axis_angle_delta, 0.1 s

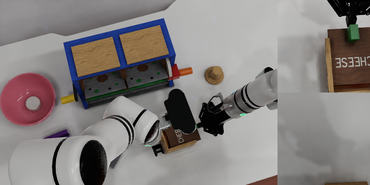R 302 -147 56, 0 42 -91, -100 0 0, 0. L 301 -25 42, 0 -18 -98, -100 -1 0, 12. Camera 179 64 947, 28 -9 -96, -30 -95 0

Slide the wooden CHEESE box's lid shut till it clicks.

right position: 0.0 1.2 0.2; rotation: 0.73 -0.23 0.65 0.7
left rotation: -0.94 0.27 -0.18 0.1; gripper: 0.0
